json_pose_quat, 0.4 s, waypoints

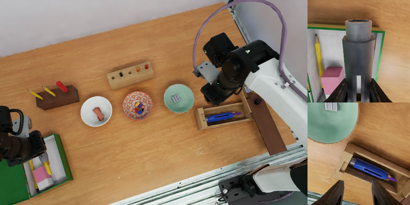R 302 -248 154, 1 2 -100, 34 -94 -2, 34. L 312 335 106, 7 3 -100, 19 -98 -2, 24. Camera 153 -3 759, 29 -9 -95, -29 -96 0
{"right": {"position": [0.302, -0.248, 0.154], "rotation": [0.011, -0.985, -0.171, -0.008], "gripper": 0.034}, "left": {"position": [0.312, 0.335, 0.106], "rotation": [0.012, -0.995, -0.093, -0.036], "gripper": 0.024}}

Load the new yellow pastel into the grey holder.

{"right": {"position": [0.287, -0.255, 0.155], "rotation": [0.000, -0.985, -0.174, 0.008]}, "left": {"position": [0.292, 0.332, 0.097], "rotation": [-0.006, -0.997, -0.074, 0.009], "gripper": 0.012}}
